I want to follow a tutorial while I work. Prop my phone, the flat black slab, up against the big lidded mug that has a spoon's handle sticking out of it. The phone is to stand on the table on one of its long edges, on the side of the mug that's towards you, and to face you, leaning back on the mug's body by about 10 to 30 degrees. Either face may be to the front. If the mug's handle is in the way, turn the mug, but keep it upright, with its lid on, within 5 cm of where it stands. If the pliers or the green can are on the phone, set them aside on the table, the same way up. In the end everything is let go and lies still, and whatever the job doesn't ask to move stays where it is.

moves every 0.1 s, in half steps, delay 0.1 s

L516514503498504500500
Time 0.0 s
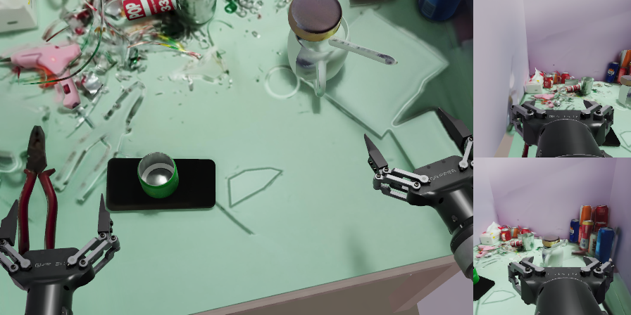C568 R549707346466521592594502534102e607684197 L443708324496528596600502504102e450680160

L532530505496510501500
L557560509490518500500
L573580512488524500500e459514530
L581590513488524500500e462518534
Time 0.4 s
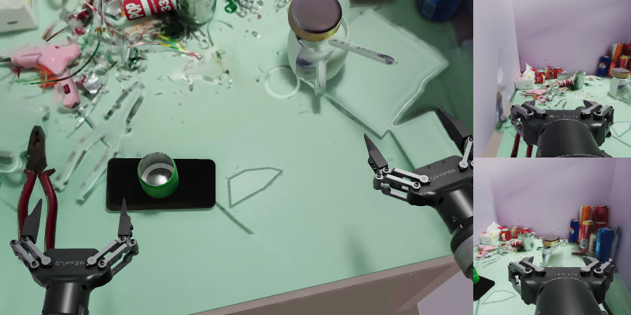C568 R549707346466521592594502534102e607684197 L451716326504532595600502495102e448682163

L577594513488522502500
L560574508492516501500
L538554504494510501500
L518528503496504501500
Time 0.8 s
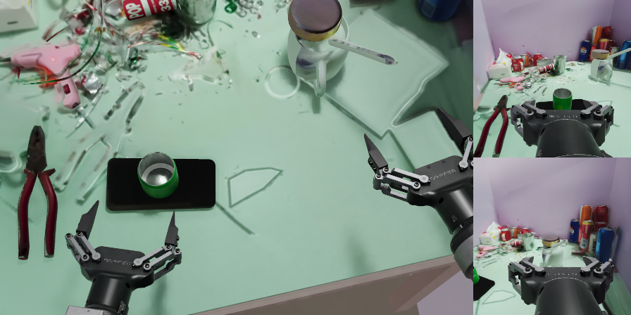C568 R549707346466521592594502534102e607684197 L464731328516538591598502482102e443685169

L508510501
hold
hold
hold
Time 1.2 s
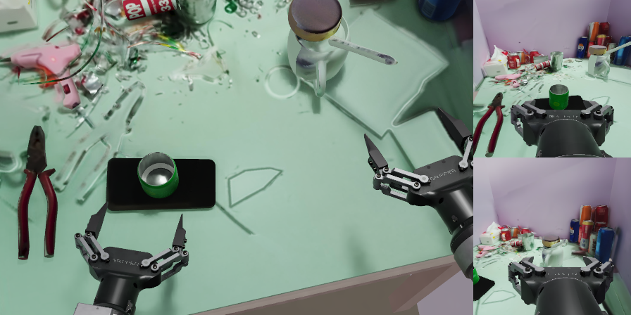C568 R549707346466521592594502534102e607684197 L466733328517540590598502480102e443686170

hold
L502510514498500500487
L506520527494500501487
L509526542492500501490
L512530551492500501500
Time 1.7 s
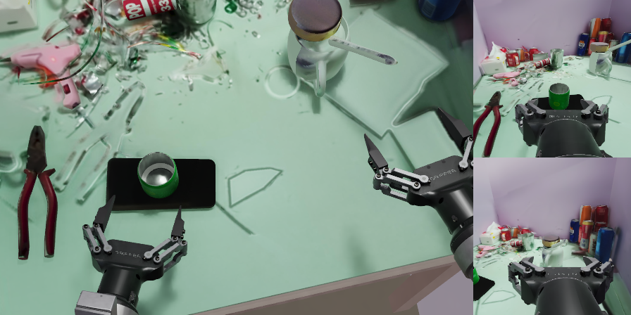C568 R549707346466521592594502534102e607684197 L467736332517542589598502480090e443689174

L509524546
L506518536
L504516527e489512531
L504514525e485510530
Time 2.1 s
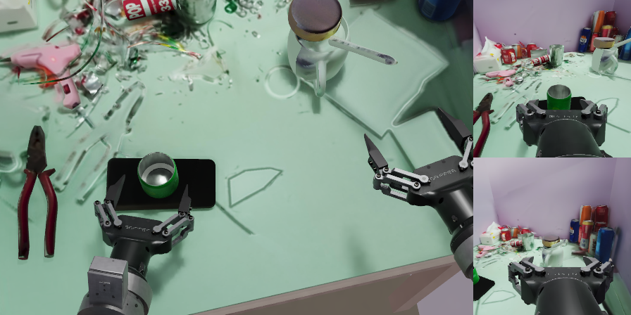C568 R549707346466521592594502534102e607684197 L469740339517545588598501480089e444694183

L502508514500502502460
L501504506500500502460
L498502500500500500468
L500500500500500500487
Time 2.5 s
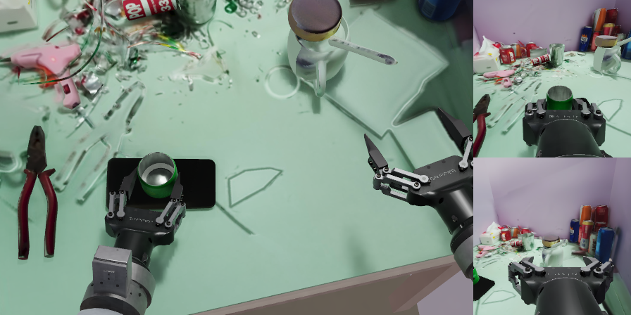C568 R549707346466521592594502534102e607684197 L469742343517545588598502480057e442695186

L500498500500500500492
L500498500500500500492
L500498500500500500492e486496502
Le485496504
L500486500
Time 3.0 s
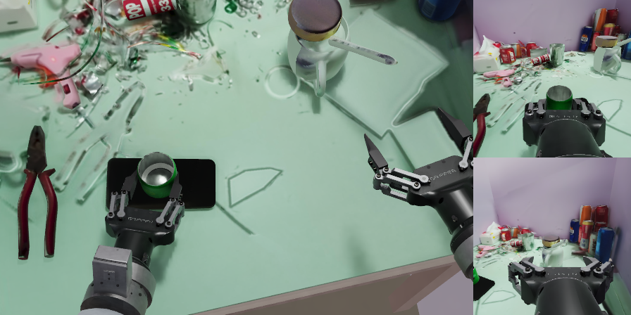C568 R549707346466521592594502534102e607684197 L469742343517545588598502481054e442695187

L500472500
L500462502
L496464501
L496476499
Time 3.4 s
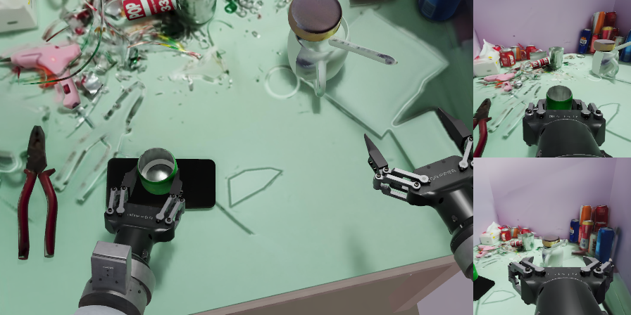C568 R549707346466521592594502534102e607684197 L470737343517545588598502480054e441695187

L496490499
hold
hold
hold
L497500481
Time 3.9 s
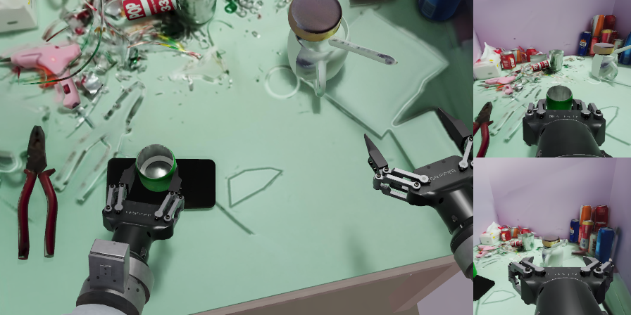C568 R549707346466521592594502534102e607684197 L469735343517545588598502480054e441694186

L500498464500498500490
L501500431500494500490
L501498411500492500490
L501508395498492500490
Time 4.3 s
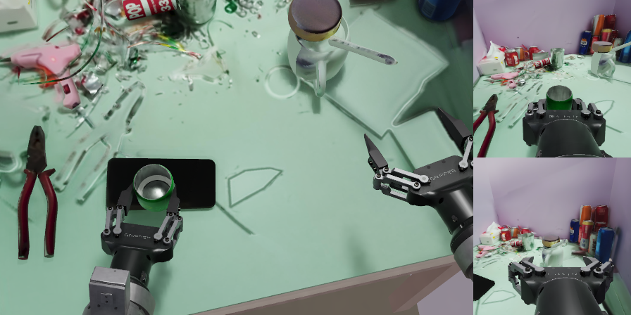C568 R549707346466521592594502534102e607684197 L469735335515545588598502483054e441691179

L500510392500492500490
L501524407
L501534423500496500490
L497536457
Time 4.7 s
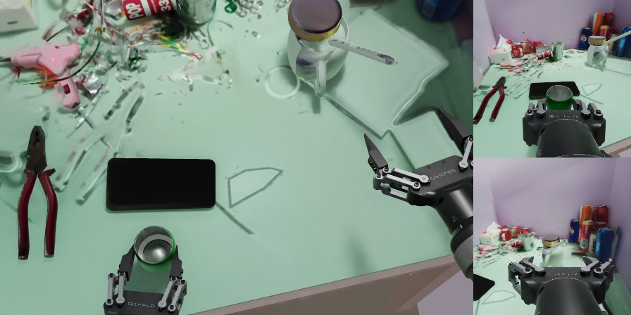C568 R549707346466521592594502534102e607684197 L470738314511545589599502487054e443678161

L499540480
L501522496500498500535
L502510498500500498535
L502500500500500498527
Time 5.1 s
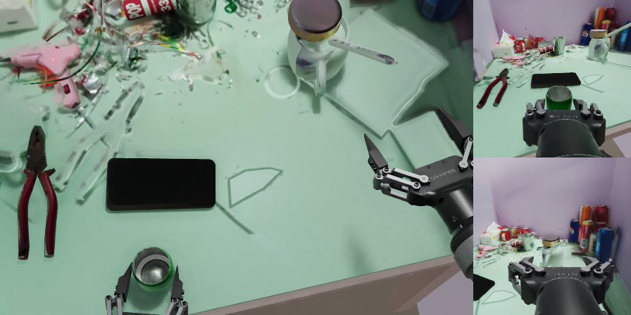C568 R549707346466521592594502534102e607684197 L468744309509545589599503489061e444676158

L500500500500500500509
L497482479500500500516
L496464461500500500514
L496454453500500500510
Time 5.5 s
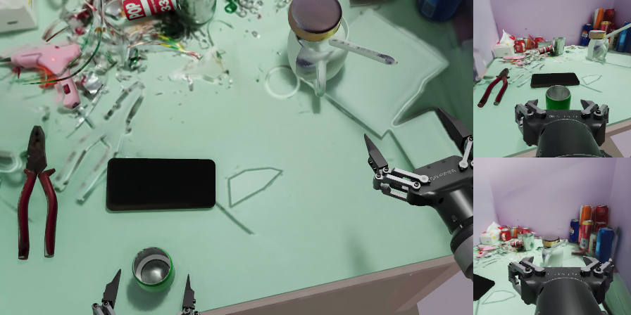C568 R549707346466521592594502534102e607684197 L469743307509545589599502489092e443674157

L497450455
L498468473
L499486494
L498496502
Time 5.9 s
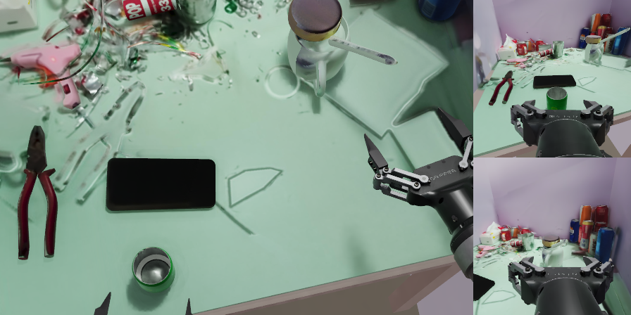C568 R549707346466521592594502534102e607684197 L468735299509545589599502489102e441664149

hold
hold
R488516510498504500460 L497476504508500499500
R476532522496506497460 L495452505516500499500
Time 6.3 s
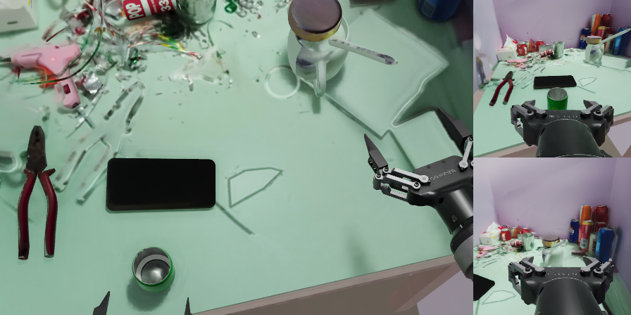C568 R549707346466521592594502534102e607684197 L468735299509545589599502489102e441664149

R451562539494510497460e471546554 L495444505520500499500
R439582553492514497471e462556573 L495446505521500497500
R426594555490512496483 L498470502511500498500
R430594555492512497492 L500494500
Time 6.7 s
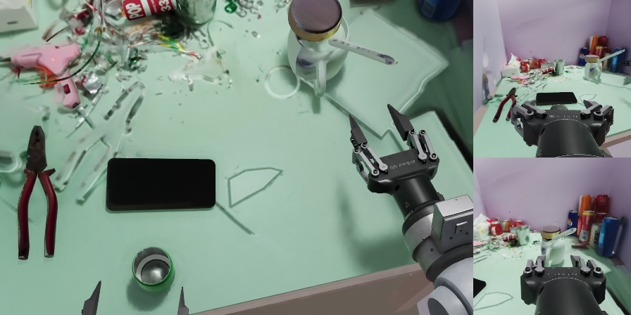C568 R542718353474525593596501527053e601692206 L467724301509532594599502490102e441661148

R448576542494510499500e472534570
R463556530494506499500e504520563
R481526517
R491508505
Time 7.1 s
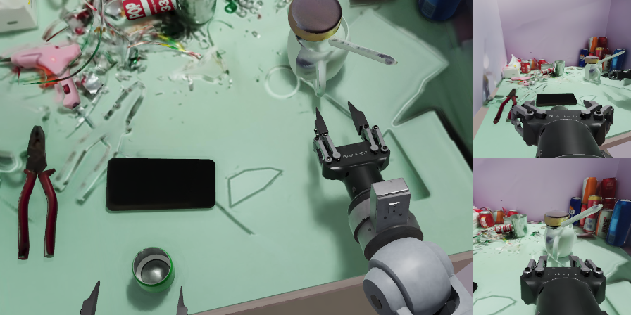C568 R532733362482530594598500519045e594699219 L467723301509531595599502490102e441661147

R500502500
hold
hold
R497510516500500500488
R493516531500500500488
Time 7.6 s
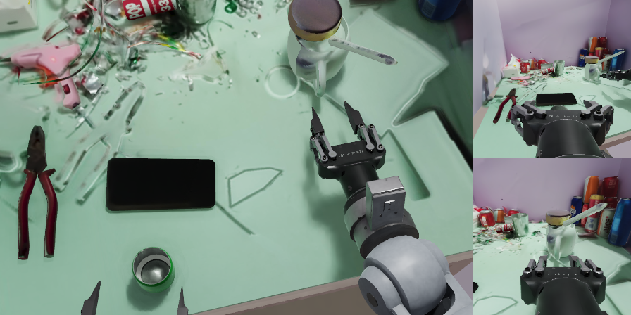C568 R531734363481530594598500519043e594700222 L467723300509532594599502490102e441661147

R489518541502500500492e511508555
R489518543e518508562
R492516535
R494510525
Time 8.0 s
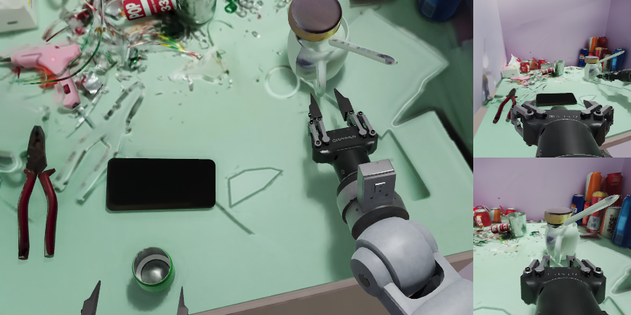C568 R529738371482529594598500519034e595702230 L467723301509532594599502490102e441661147

R496506513500500500473
R495502505500498500473e522496524
R496500501500498500482e525496520
R500498502500498498495
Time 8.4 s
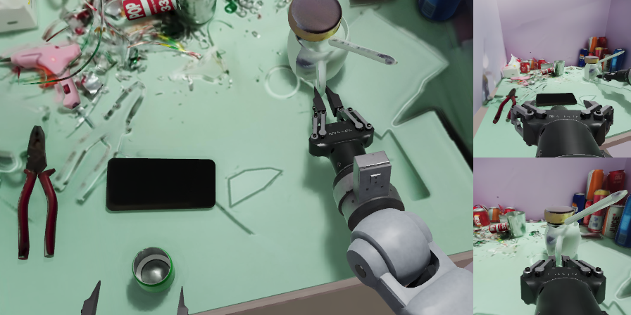C568 R529739373481529594598500520013e596702234 L467723301509532594599502490102e441661147

R498498502500500500495
R498498502500500500494
R497498493500496500490
R494498485500490500490
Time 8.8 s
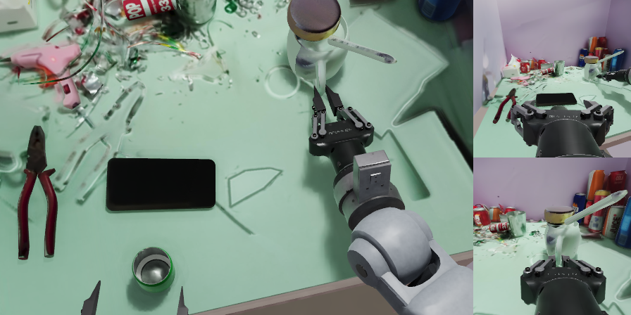C568 R529739373481530594598500520013e598701235 L467723301509532594599502490102e441661147

R490500472500484500490
R487500465500482500490
R489498468500484500490e545482497
R490498474500486502490e538484500
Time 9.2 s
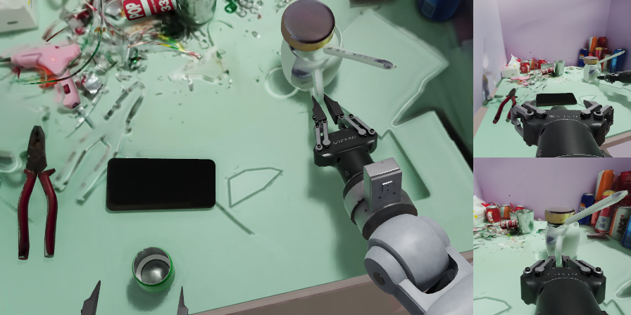C568 R528739369472530591596499530013e604699234 L467723301509532594599502490102e441661147

R506498489500492500514
R520498501500498500513
R533498511500502500511
R540500513
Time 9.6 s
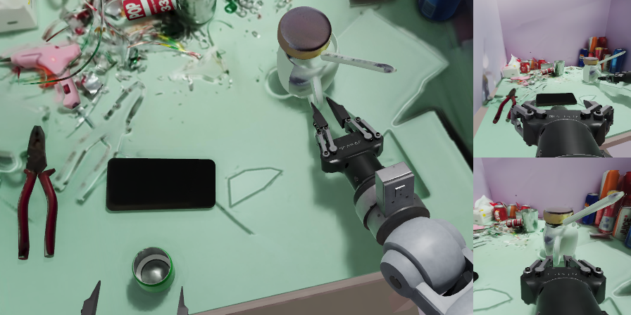C568 R529739367468530590594500534023e609697234 L467723301509532594599502490102e441661147

R542502515500504500500
R541502519
R537502520
R538502525
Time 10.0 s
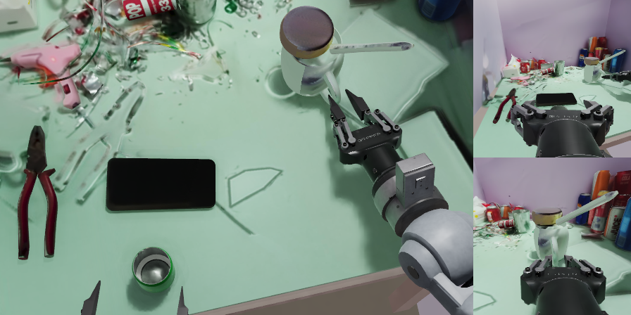C568 R536739370469530590595500533025e612696235 L467723301509532594599502490102e441661147

R536500530500502500500
R533500534
R529498535
R528498537500502498500
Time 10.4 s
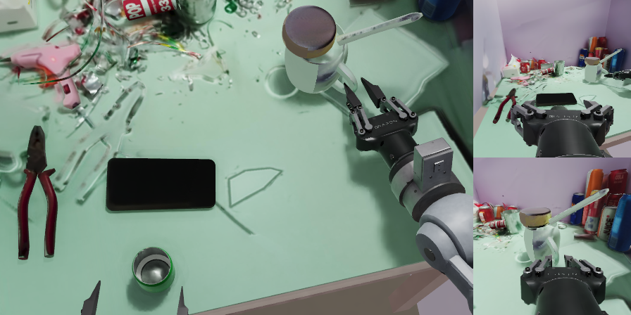C568 R542739375469530590595500532025e613695237 L467723301509532594599502490102e441661147

R525498535
R519498532
R513500518
R507500507
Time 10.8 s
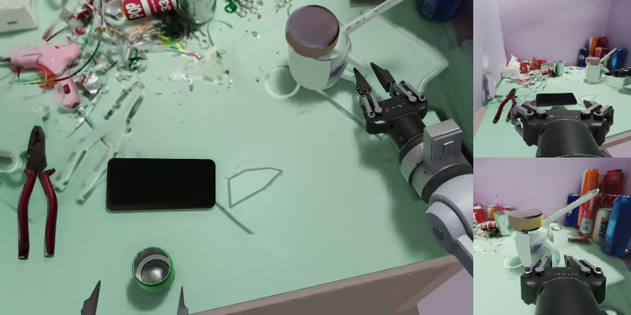C568 R546739382470530591595499532025e614695241 L467723301509532594599502490102e441661147

hold
hold
R505494483500502500508
R508486465500502500508
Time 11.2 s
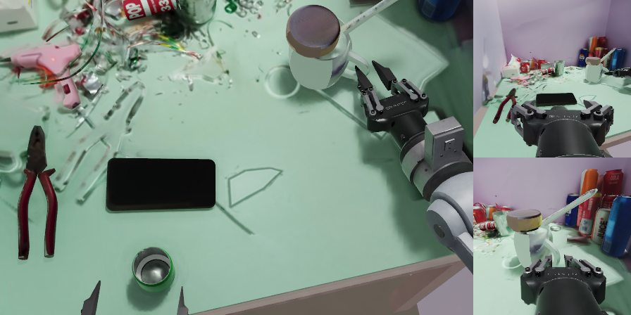C568 R547738382470530591595499531026e614695241 L467723301509532594599502490102e441661147

R501484435500498500506
R495484418500494500500
R490490425498492500540
R489494443498492498540
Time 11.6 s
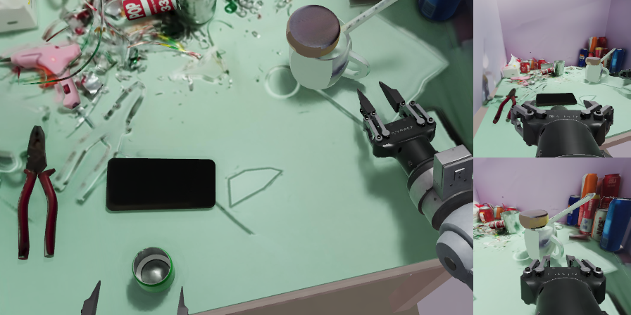C568 R547736370469530590594499533038e619692233 L467723301509532594599502490102e441661147

R492494472500496498540
R496500487500498500539
R499500496500500500527
R499502496500500500515
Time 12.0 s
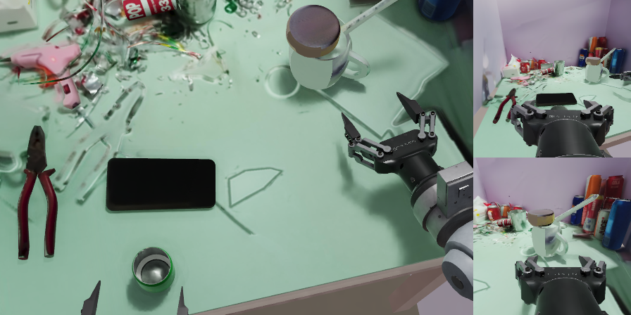C568 R546735365467530589594499535092e621690229 L467723301509532594599502490102e441661147

R499502496
R499502496
hold
hold
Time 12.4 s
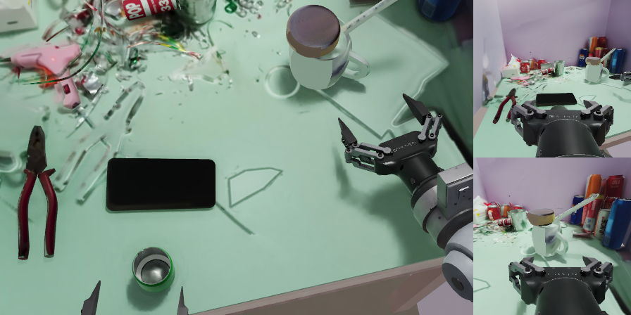C568 R546735365467530589594499535101e621689229 L467723301509532594599502490102e441661147

R490500500500498500500e498502502
R467500501500490500500e492508509
R437500500500480500500e483514519
R413502500498472498500e475520528
R389506496499466496500e465526539
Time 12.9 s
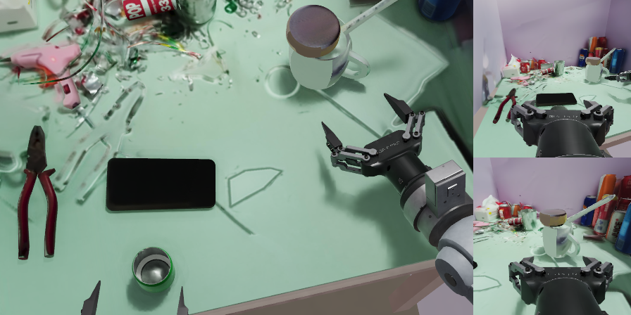C568 R540735364460530587591498542101e620691231 L467723301509532594599502490102e441661147

R374504491499460496500e458528546
R365508482497454493500e455528553
R364508475495452491500e449526561
R366510466493452491500e447524564
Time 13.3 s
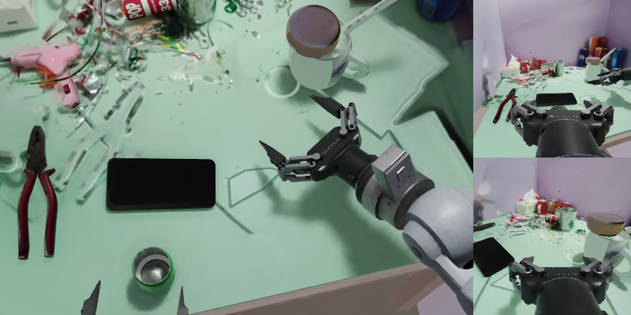C568 R512737360435535568571495570101e611697241 L467723301509532594599502490102e441661147

R373510459493452491500e444520566
R386510455492452488500e444516568
R402508455490456486500e446510568
R418504456492460485500e449506564
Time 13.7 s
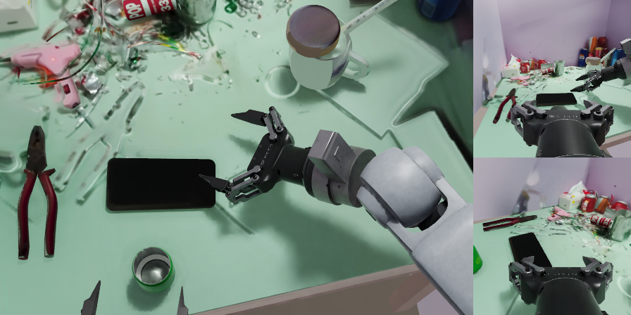C568 R488740351420545539541495591101e600700253 L467723301509532594599502490102e441661147

R432502458492464487500e454502559
R447500465492470488500e459498552
R462498473492478488500e466496545
R473498479493484491500e474496532
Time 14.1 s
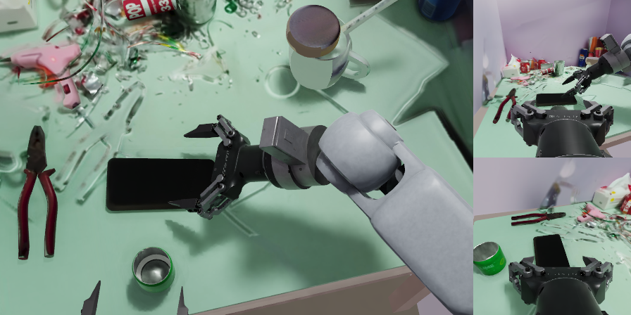C568 R477741343418554518519497598101e592701264 L467723301509532594599502490102e441661147

R484498489497490495500e485498520
R494498497e494498509
hold
hold
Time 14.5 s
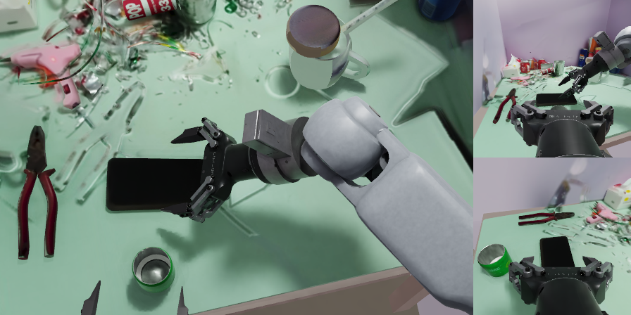C568 R473740340419558510512500599101e588700268 L467723301509532594599502490102e441661147

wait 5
R500520500501500494500
R498540500500500490500
R498542500499500494500
R498534502
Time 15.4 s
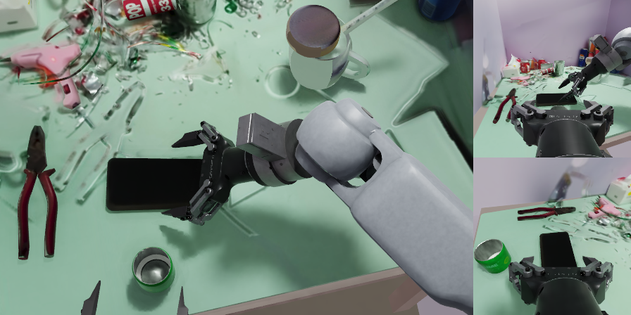C568 R473744340421561510512499599101e588700269 L467723301509532594599502490102e441661147

R500520502500500498460e507496509
R500510500500500498460e510494512
R502502502500500498460
R500500500500500500460
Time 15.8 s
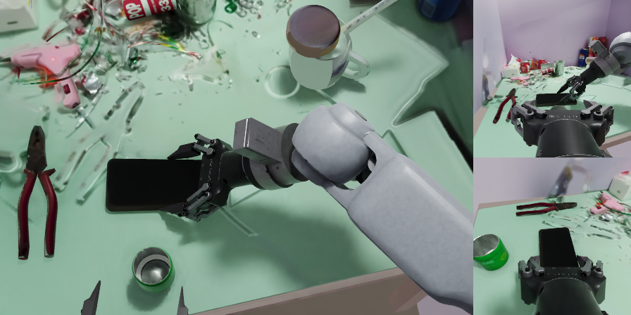C568 R473748340422562509511499599079e588700270 L467723301509532594599502490102e441661147

R500500502500500500460
R500500502500500500460
R495484493501500506490 L508500501497502493460
R490468486502502512490 L516502501492506487460
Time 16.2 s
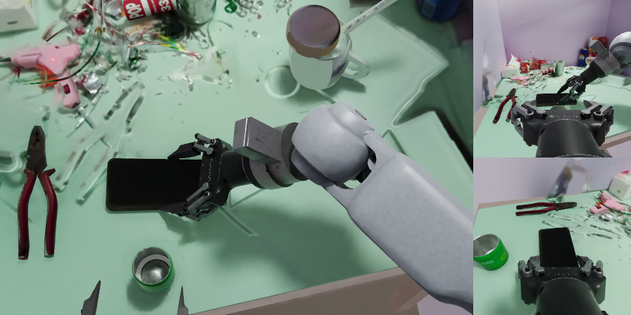C568 R473748340422562509511499599079e588699271 L467723301509532594599502490102e441661147

R509448471506504527490 L528498505486512477460
R533438461508504540490 L537496508479514468464
R567448452509506544490e582496394 L545488511478516464476
R581452451508508548490e583486390 L551484512476518462487
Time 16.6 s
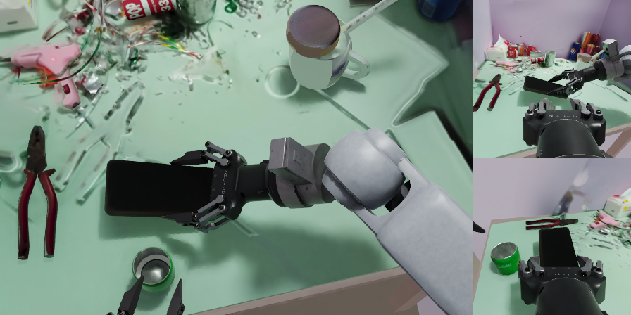C568 R474740335412547512512498599079e594701260 L473725300522540589597483484049e436661150

R592458446508508548490 L550482514476518462500
R594458447508508548490 L552478515476518462500
R587462450509508544490 L550478514478516464500
R583466453507508542490 L550476516479514466500
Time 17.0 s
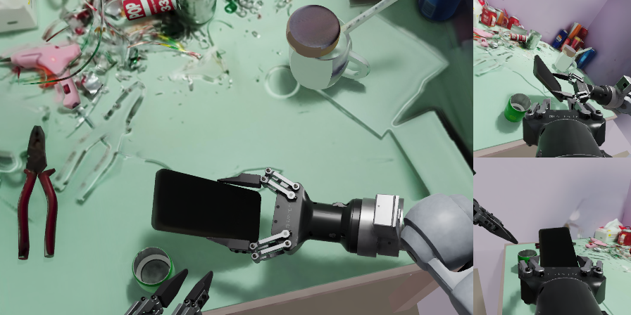C568 R493728323402507519519496598079e609697237 L487722301549546574582448478037e429668158

R563478464505506531490 L537484512484510475500e457522552
R545488475503504521490 L522488512490506484500e444504545
R522492489500502510490 L510502502495504495500
R508500499 L504502501
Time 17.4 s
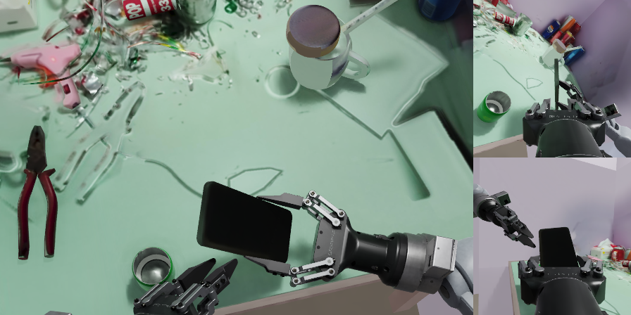C568 R503724317403486522522496597079e612695228 L495718303561544566571433478037e423673167

L500504498
R502496500
R502496500
R502496502
R500496500
hold
